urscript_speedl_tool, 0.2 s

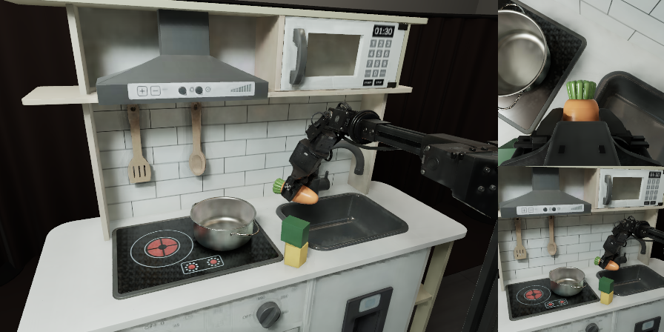R 95 267 545, -33 91 24, 61 1 79, 34. Camera 356, 1 38 93, 100 -3 0

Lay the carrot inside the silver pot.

speedl(in_tool([0.163, -0.211, 0.050, 0.01, 0.03, -0.09]), a=5)
rq_move(151)
